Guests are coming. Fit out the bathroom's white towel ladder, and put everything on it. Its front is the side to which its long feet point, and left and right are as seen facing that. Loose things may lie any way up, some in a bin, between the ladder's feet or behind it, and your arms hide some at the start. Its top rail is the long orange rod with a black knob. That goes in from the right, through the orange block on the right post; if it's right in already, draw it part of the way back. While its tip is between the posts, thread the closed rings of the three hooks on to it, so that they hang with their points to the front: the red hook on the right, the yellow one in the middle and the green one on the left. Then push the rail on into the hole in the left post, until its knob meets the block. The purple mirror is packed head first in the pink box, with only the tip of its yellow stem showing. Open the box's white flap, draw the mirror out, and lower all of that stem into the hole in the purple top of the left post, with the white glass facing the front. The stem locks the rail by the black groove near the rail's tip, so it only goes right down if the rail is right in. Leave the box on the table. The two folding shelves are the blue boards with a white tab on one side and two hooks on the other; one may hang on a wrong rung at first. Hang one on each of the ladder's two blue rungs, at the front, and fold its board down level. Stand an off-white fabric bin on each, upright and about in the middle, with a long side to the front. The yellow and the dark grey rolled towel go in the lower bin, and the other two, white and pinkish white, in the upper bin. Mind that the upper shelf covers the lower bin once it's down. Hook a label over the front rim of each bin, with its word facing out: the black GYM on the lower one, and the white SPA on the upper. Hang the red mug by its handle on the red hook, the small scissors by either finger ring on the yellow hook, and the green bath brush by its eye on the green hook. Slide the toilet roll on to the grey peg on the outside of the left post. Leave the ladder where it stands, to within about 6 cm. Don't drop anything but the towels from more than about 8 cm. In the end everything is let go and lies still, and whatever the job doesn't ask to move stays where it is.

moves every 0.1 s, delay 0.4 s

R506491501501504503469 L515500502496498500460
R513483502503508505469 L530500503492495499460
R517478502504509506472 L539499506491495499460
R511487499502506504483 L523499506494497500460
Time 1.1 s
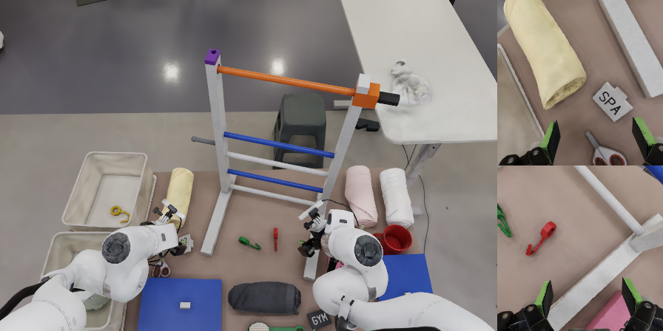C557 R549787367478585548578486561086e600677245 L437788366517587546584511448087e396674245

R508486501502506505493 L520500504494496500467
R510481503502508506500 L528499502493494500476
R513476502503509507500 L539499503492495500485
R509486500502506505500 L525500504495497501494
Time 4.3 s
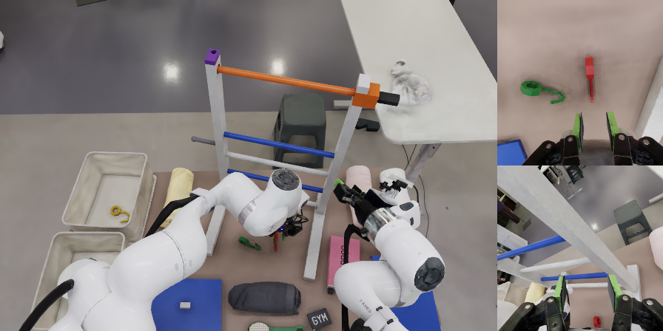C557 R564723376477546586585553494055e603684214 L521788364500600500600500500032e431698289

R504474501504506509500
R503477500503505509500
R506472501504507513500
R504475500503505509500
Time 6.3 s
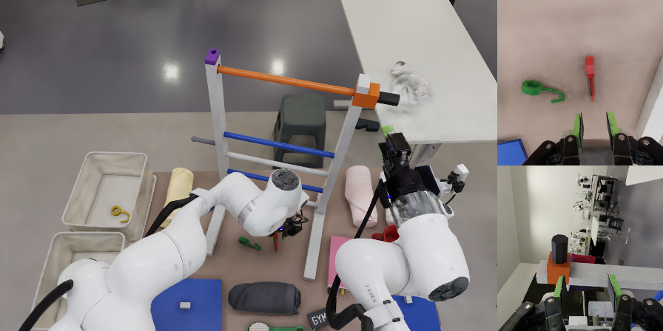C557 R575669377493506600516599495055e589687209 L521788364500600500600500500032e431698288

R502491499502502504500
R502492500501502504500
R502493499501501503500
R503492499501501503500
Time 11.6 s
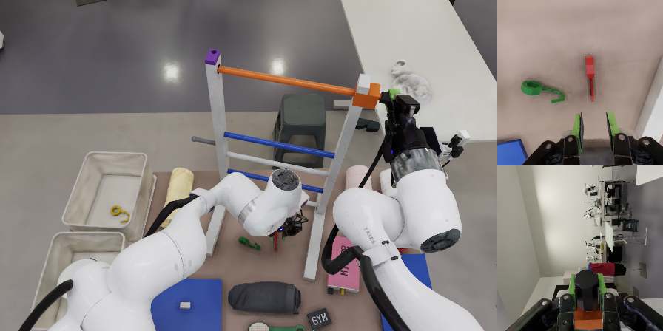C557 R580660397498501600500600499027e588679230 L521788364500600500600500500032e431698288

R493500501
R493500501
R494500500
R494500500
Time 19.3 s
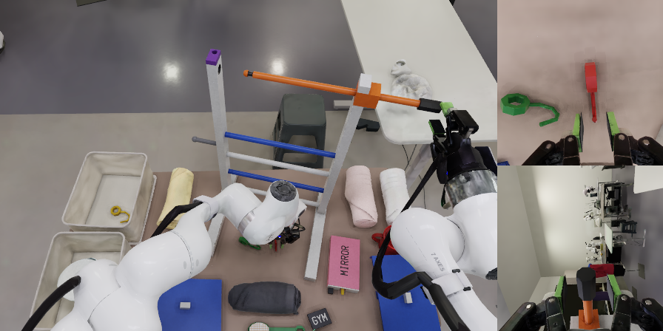C557 R603660385497501600500600499054e606682217 L521802363500600499600500499032e433701291

R497499493 L501504501
R497499496 L501506501
R497499498 L501508500
R497499500 L501509501
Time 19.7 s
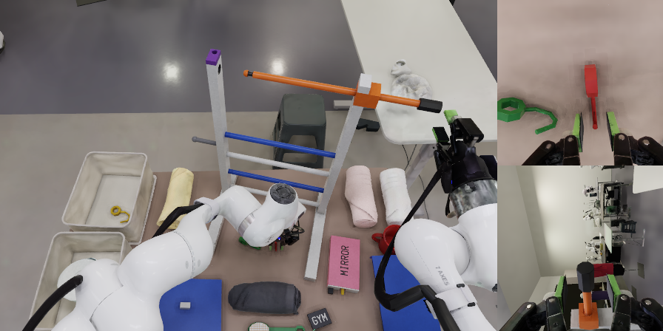C557 R604660379497501600499600499053e605685212 L521806363500600499600500499032e433701291

R497499500 L501507501
R497499500 L501503501
R497499500
R497499500 L500500501501500501468
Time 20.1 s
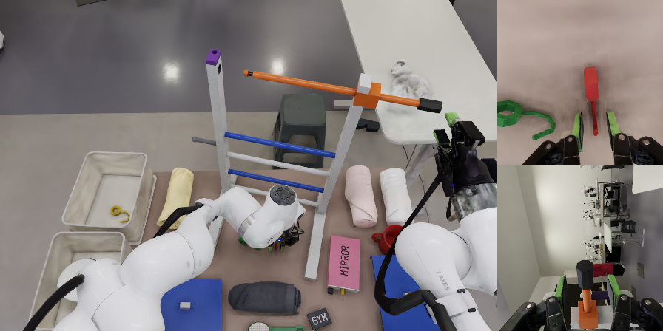C557 R604660378497501600499600499053e605686210 L521808363500600499600500499032e434702292

R498499500 L500500500501500501468
L500500500500500500471
L500500500500500500480
L500500500500500500489
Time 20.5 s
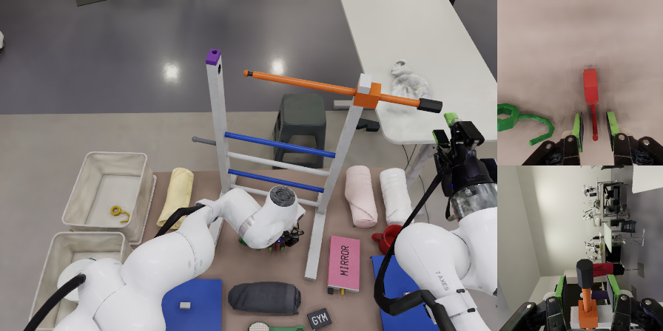C557 R603660378497501600499600499053e604686210 L521809363500600499600500498031e434703292

L501500499500501500495
L500500500500500500495
L499500501500500500495
hold
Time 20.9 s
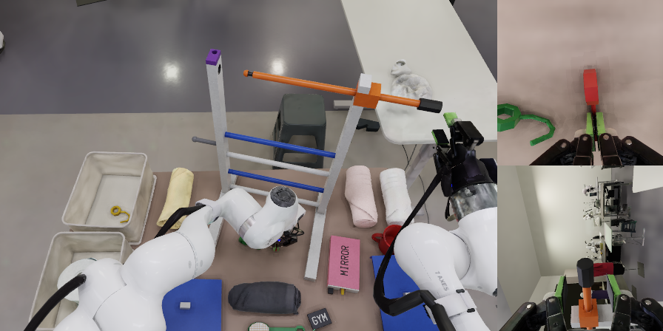C557 R603660378497501600499600499053e604686210 L521809364500600500600500499006e434703292

hold
hold
hold
hold
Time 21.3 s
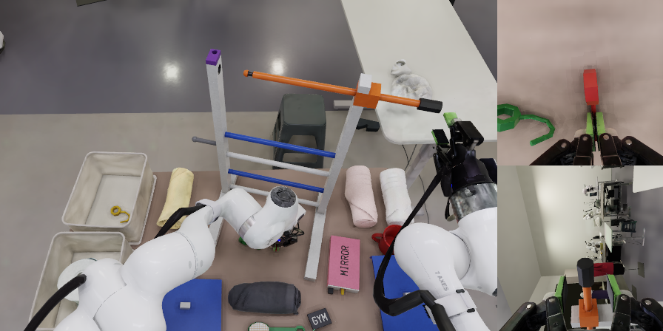C557 R603660378497501600499600499053e604686210 L521809364500600500600500498005e434702292

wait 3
L500485500
L500470499
L498457501502500500495
L496458503504500500495
L494457510510499501495
L491452514514499502495
L491447515517499501495
L490449515517499501495
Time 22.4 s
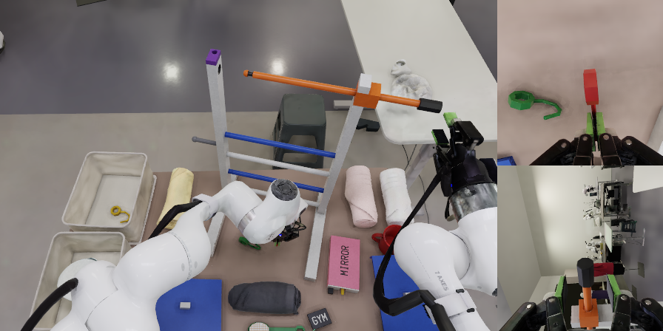C557 R603660378497501600499600499053e604686210 L521796364500600502600500498005e432698288

L488453517517499501495
L489452516517499500495
L488451517518499500495
L487451518518500500495
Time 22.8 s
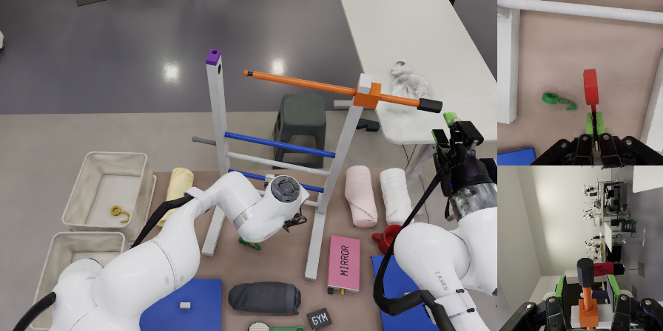C557 R603660378497501600499600499053e604686210 L519777369499598520600501499005e428691281

L488454521518500499495
L488455523518500498495
L488457525519501499495
L490458525519501499495
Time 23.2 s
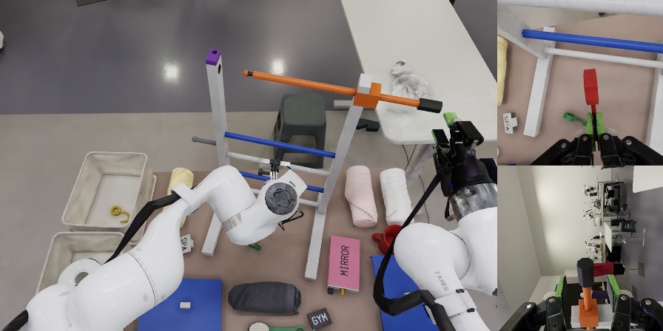C557 R603660378497501600499600499053e604686210 L513753378498588547600502500005e422684272

L490460527518502498495
L489461529518503497495
L486462529518503497495
L486463528518503497495
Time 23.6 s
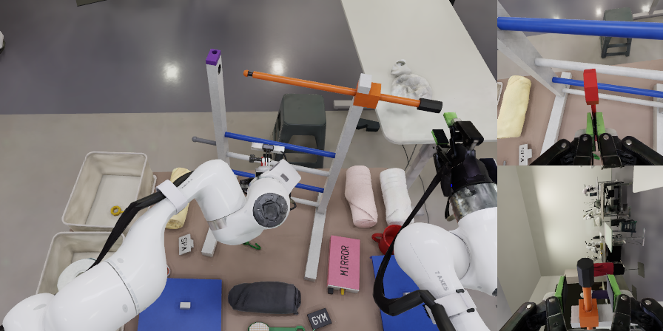C557 R603660378497501600499600499053e604686210 L508733388500572569600501499005e417681267

L486462526518504497495
L485461526518505497495
L483459524518506497495
L483457521518506498495
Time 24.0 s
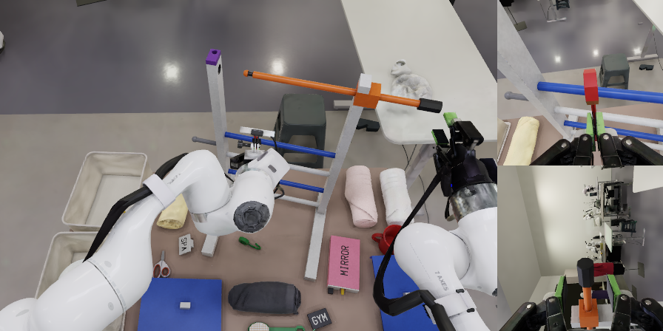C557 R603660378497501600499600499053e604686210 L503716400505552586600499495005e413679266

L485453518518506498495
L487450516517506498495
L490447514515506499495
L492447512514506500495
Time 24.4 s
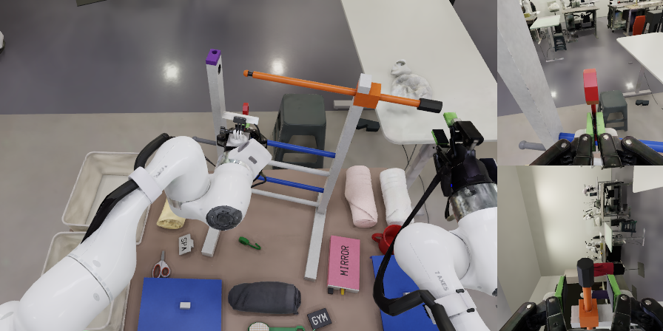C557 R603660378497501600499600499053e604686210 L497701409512530594599497488005e410679266

L498470507508504500495
L501494503
L502506501
hold
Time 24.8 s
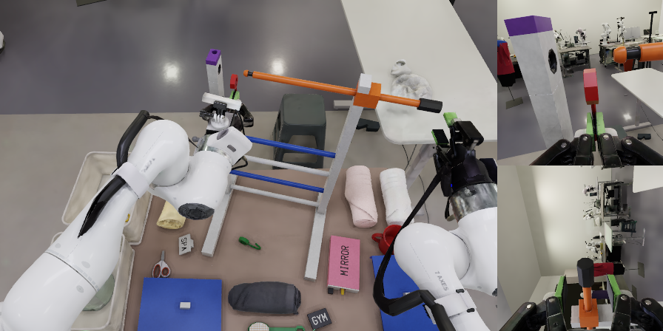C557 R603660378497501600499600499053e604686210 L490676417521504598598501479005e408679267

hold
hold
hold
hold
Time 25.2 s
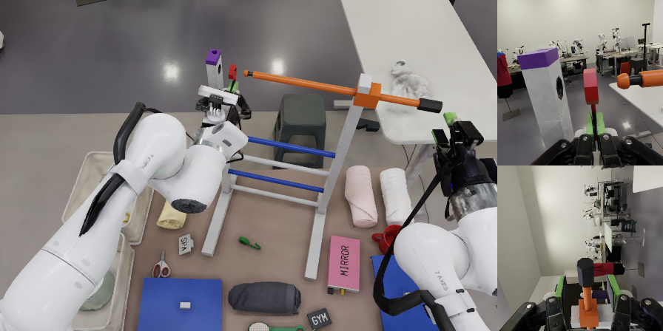C557 R603660378497501600499600499053e604686210 L490672418524500597597502476005e408679269

L504500500
L507500499499500499495
L510500500
L509500501
L509500500
L510499499
L510499498
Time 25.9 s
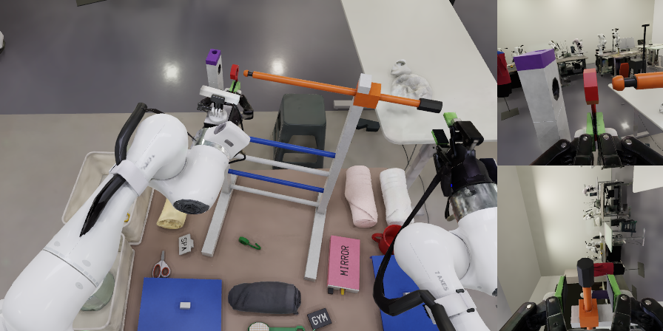C557 R603660378497501600499600499053e604686210 L492672417524500597597501476005e408679269

L510500499
L510500499
L510499499
L509500499
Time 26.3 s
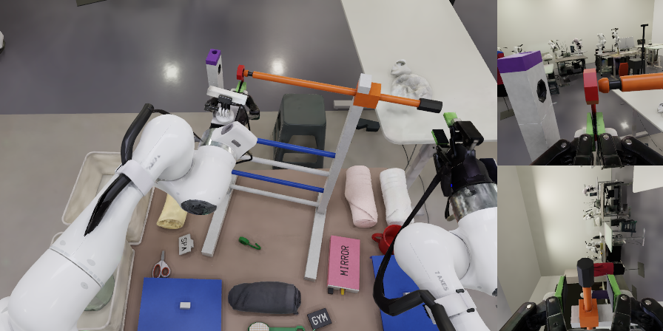C557 R603660378497501600499600499053e604686210 L496672417524500597597501476005e410680269

L509500499
L506500499
L506499499
L506500499
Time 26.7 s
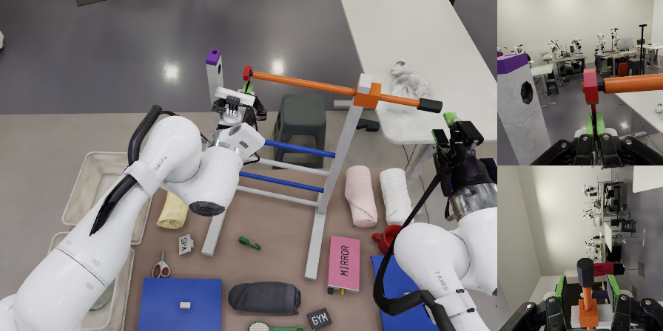C557 R603660378497501600499600499053e604686210 L499672416524500597597501476005e411680270

L507500499
L507500500
L506500500
L506500500
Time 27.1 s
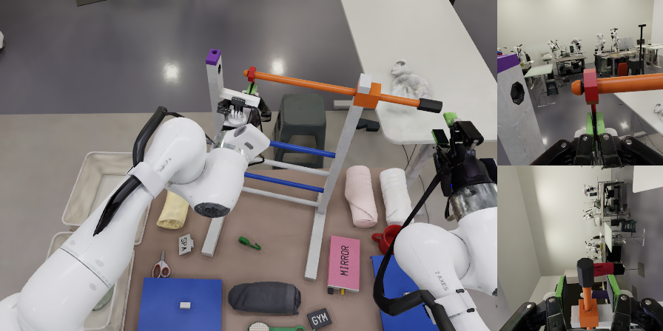C557 R603660378497501600499600499053e604686210 L502672415524500597597501476005e412680270

L504500500
hold
hold
hold
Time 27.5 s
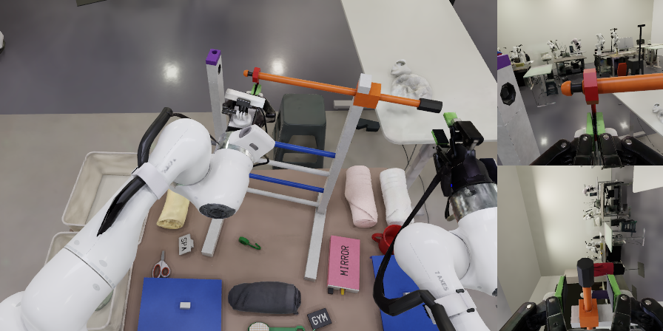C557 R603660378497501600499600499053e604686210 L505672415524500597597501476005e413681271

L510500498
L520500495
L526500493
L525500494
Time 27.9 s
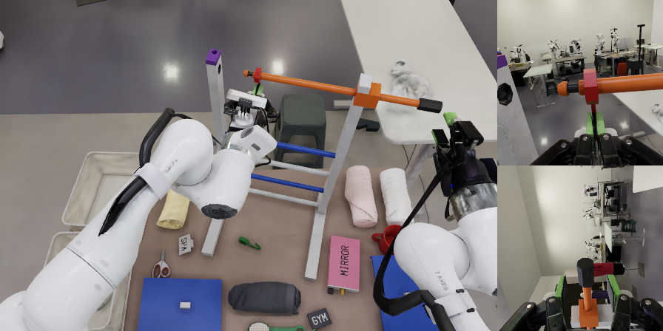C557 R603660378497501600499600499053e604686210 L505672415524500597597501476005e413681271

L522499495
L523499495
L524499494
L524499494
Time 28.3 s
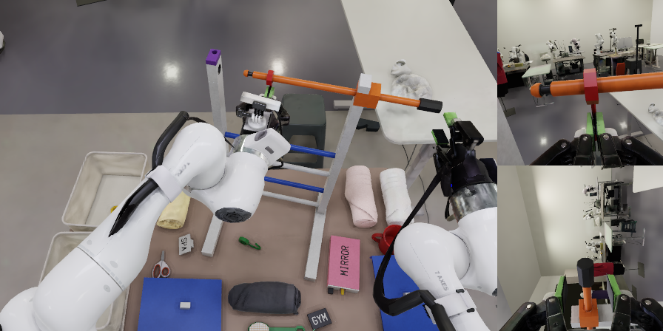C557 R603660378497501600499600499053e604686210 L513672413524500597597501476005e416682273

L523499494
L523499495
L523500495
L524499495
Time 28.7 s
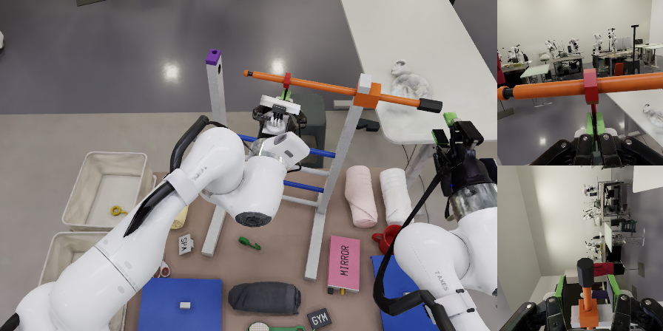C557 R603660378497501600499600499053e604686210 L523672410524500597597501476005e421685275

L524499494
L524499494
L521499495
L518499496
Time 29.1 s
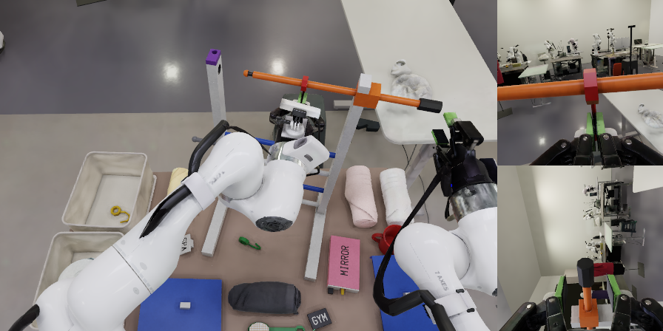C557 R603660378497501600499600499053e604686210 L532672408524500597597501476005e425687277

L514498497
L508499498
L506499498
L507499498
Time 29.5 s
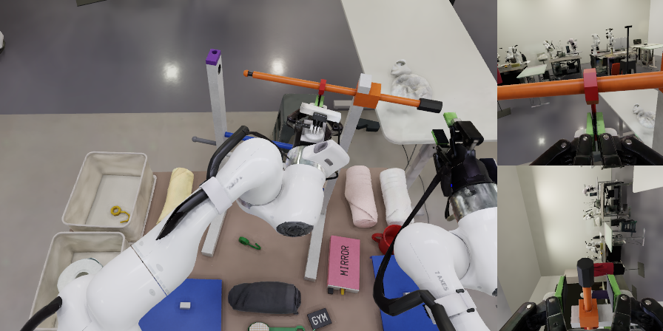C557 R603660378497501600499600499053e604686210 L542672405524500597597501476005e432692279

L509499498
L508500498
L507500498
L507499498
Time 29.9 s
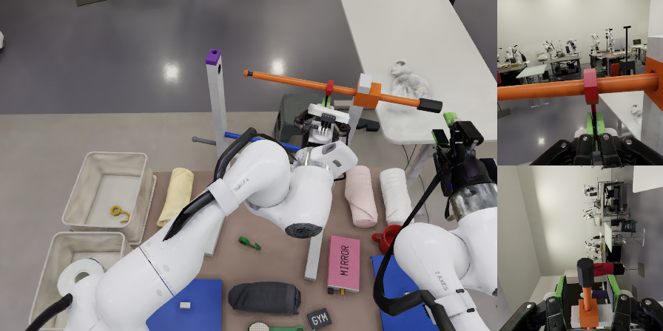C557 R603660378497501600499600499053e604686210 L546672404524500597597501476005e434694280

L506499499
L503499500
L500499499
hold
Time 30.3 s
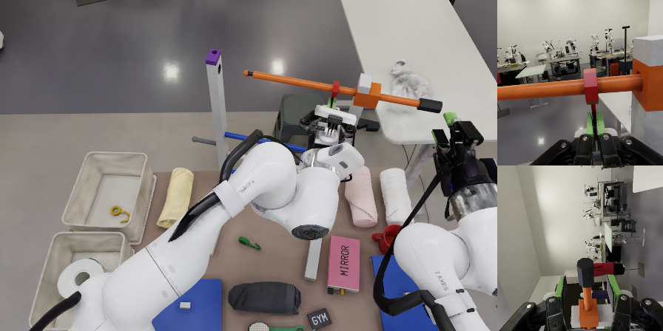C557 R603660378497501600499600499053e604686210 L549672404524500597597501476005e437696281

hold
hold
hold
hold
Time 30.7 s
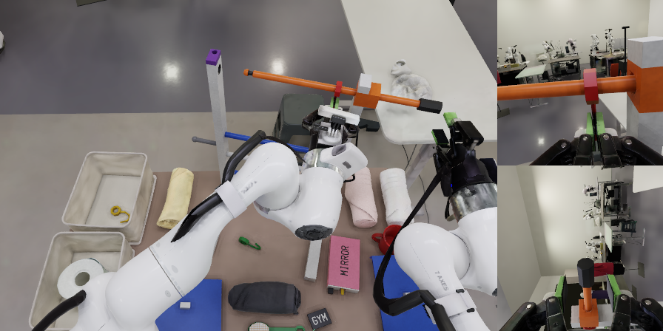C557 R603660378497501600499600499053e604686210 L550672403524500597597501476005e438697281

L500500500500501500515
L500500500500501500515
L500500500500501500514
L500500501500500500505
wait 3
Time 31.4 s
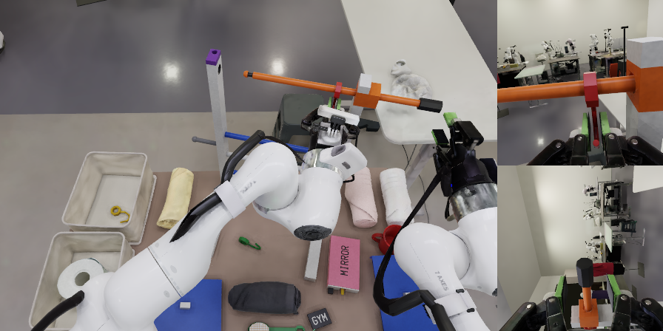C557 R603660378497501600499600499053e604686210 L550672403524500597597501476018e437697281

hold
hold
hold
hold
L496500485
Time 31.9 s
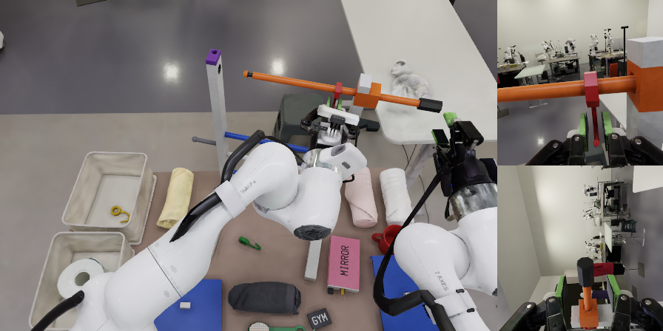C557 R603660378497501600499600499053e604686210 L550672403524500597597501476020e437697281

L492500471
L491500469
L481507479497497499540
L475517487495496499540
L476515487495497499537
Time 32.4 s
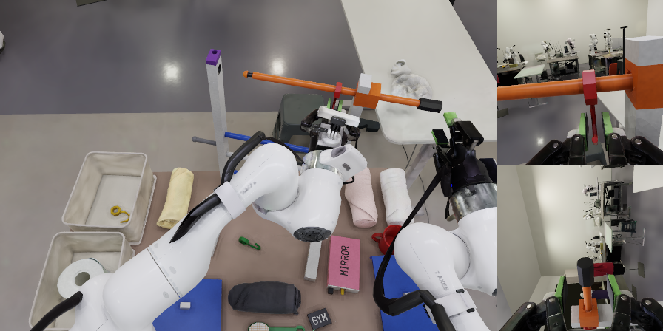C557 R603660378497501600499600499053e604686210 L550672402525501597597501475020e437696281

L475513492494496499528
L472519502492494499520
L468522506492494499511
L477513501495496499500
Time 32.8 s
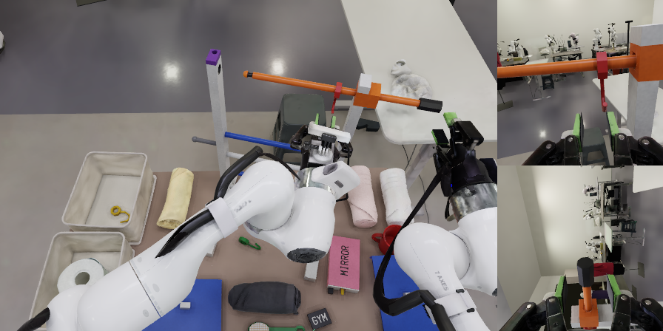C557 R603660378497501600499600499053e604686210 L543675392522504598598499478036e428687271

L477512501495496498500
L474517503493495498500
L467520506492494498500
L476512502495496499500
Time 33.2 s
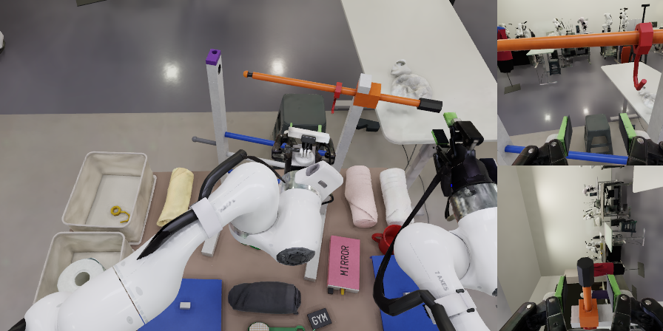C557 R603660378497501600499600499053e604685210 L532682392515514598599495486060e422683267

L478513501495496499500
L473517503494495498500
L466519506493494498500
L477512503495496499500
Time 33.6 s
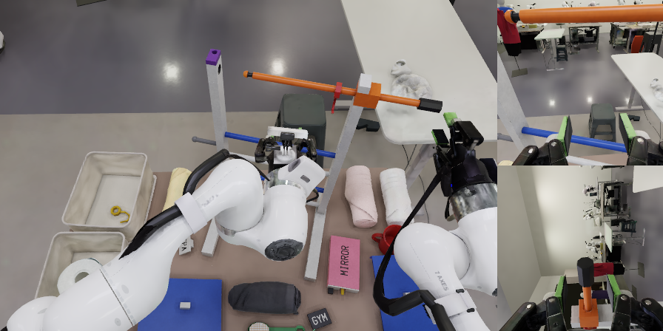C557 R603660378497501600499600499053e604685210 L521688394508522597599491494060e418680265

L479513501495496499500
L474516502494494498500
L466519504493494498500
L477511503495496498500
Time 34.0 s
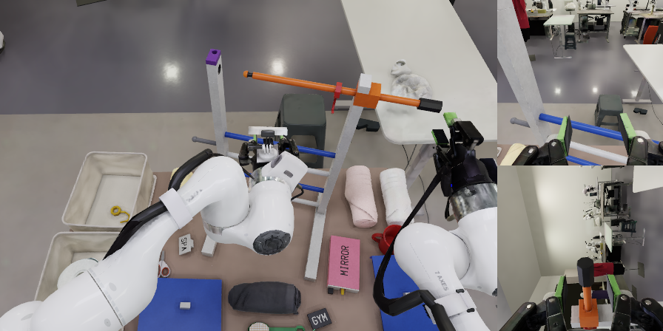C557 R603660378497501600499600499053e604685210 L510694396502530595599489502060e414679263

L478512502496496498500
L474516502495495498500
L466520503493494498500
L477512502495497498500
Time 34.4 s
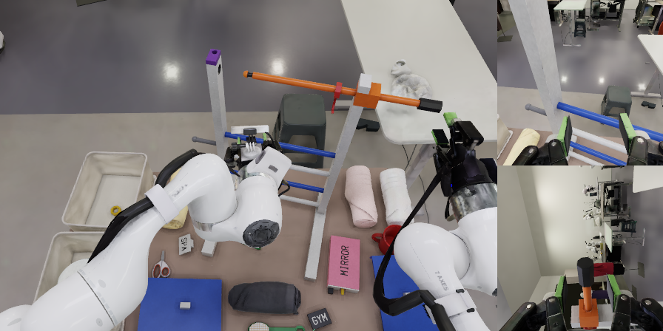C557 R603660378497501600499600499053e604685210 L500700397495537593599487510060e411678261

L479512501496497499500
L474516501495495498500
L466519503494493498500
L477511502496496498500
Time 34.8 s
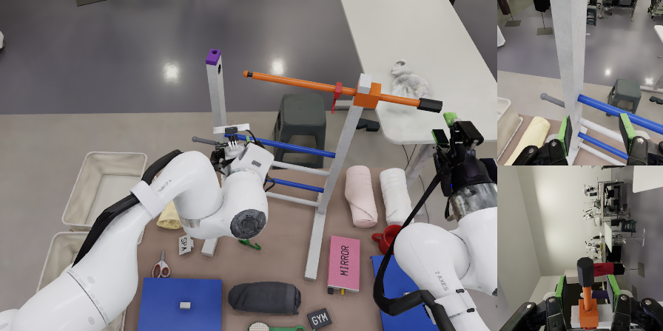C557 R603660378497501600499600499053e604685210 L489706399490545589597485518060e409677260

L479513500496496498500
L474516500495495498500
L465519502494494498500
L478513501496496498500
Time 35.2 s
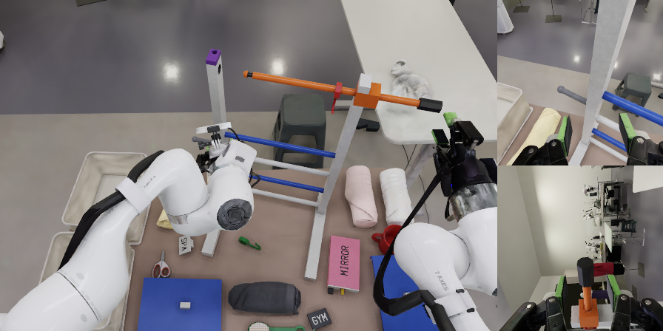C557 R603660378497501600499600499053e604685210 L478712400485551585595484526060e406676259

L480513500496496498500
L474516500495495498500
L465519501494494498500
L477512500496496498500
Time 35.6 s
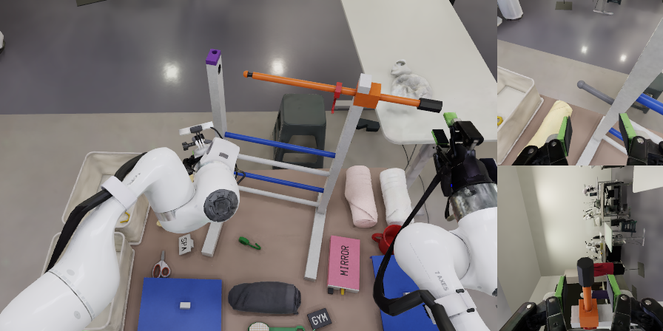C557 R603660378497501600499600499053e604685210 L468718401480557580592484534060e404676258

L480512499496496498500
L475516499495495498500
L466520501494494498500
L478513500497497498500
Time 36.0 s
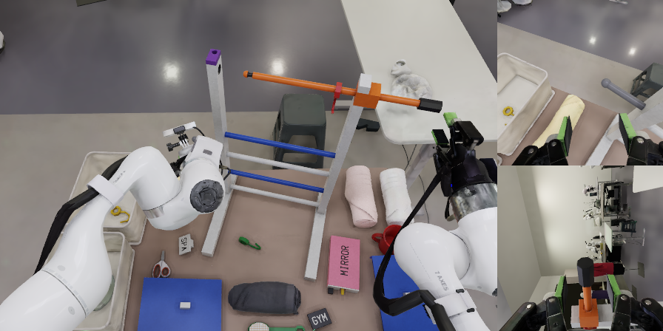C557 R603660378497501600499600499053e604685210 L457725402476563574589484542060e402676258

L480513498497496498500
L474516498496495498500
L467520499494494497500
L479513499496496498500
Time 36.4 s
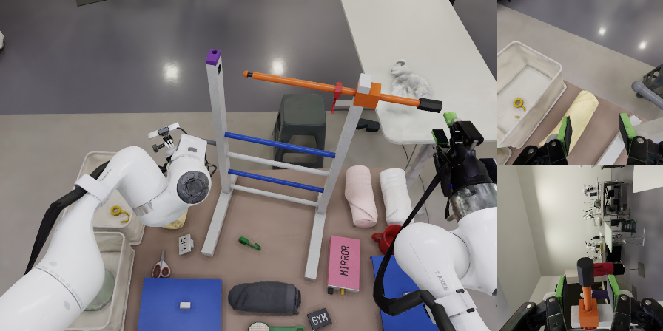C557 R603660378497501600499600499053e604685210 L446731402473568568585484550060e401676257

L480513498496496498500
L476516498496495498500
L467521499495494497500
L479514499497496498500
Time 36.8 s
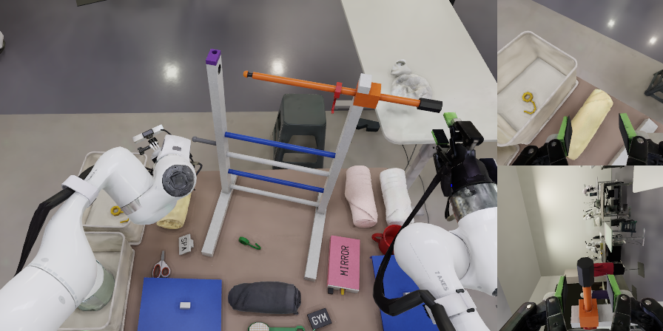C557 R603660378497501600499600499053e604685210 L436737402470573562581485557060e399675258

L481513498497496498500
L476517498496495498500
L467522498494494497500
L480515499496496498500
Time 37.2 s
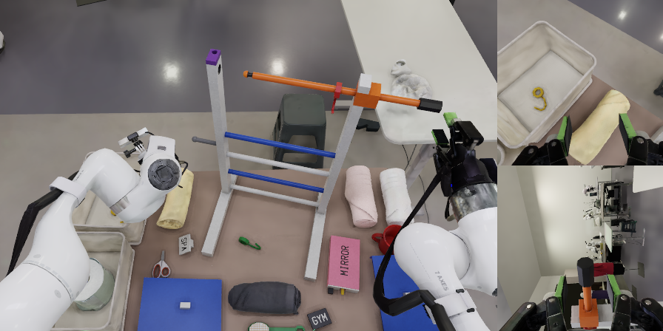C557 R603660378497501600499600499053e604685210 L425744402468577555576486563060e398676258

L483514498497496498500
L478518497496495498500
L468523497495494497500
L480515498497496498500
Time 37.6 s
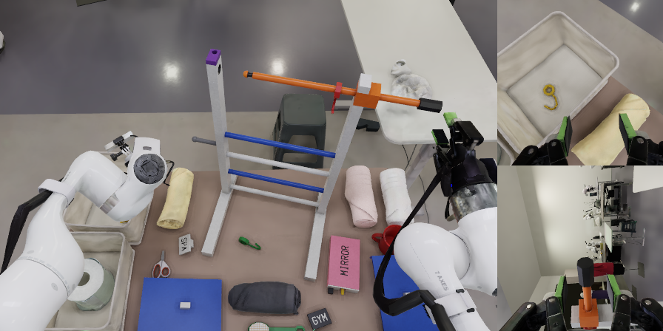C557 R603660378497501600499600499053e604685210 L415750401467581548571488570060e398676259

L484516496497496498500
L480521495495495497500
L471526496494494496500
L481517498497497498500
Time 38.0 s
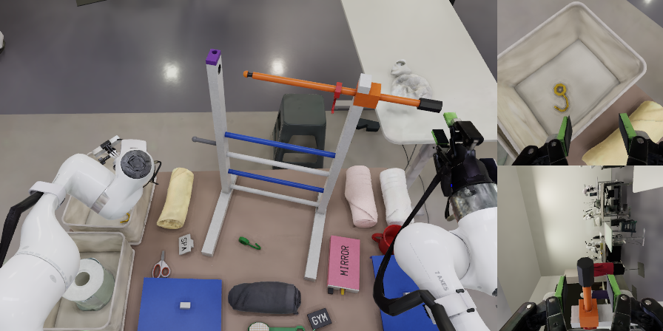C557 R603660378497501600499600499053e604685210 L405758400466585541565490575060e397676261

L487518496497496498500
L486525493495495497500
L479530494494494497500
L486521497497496498500
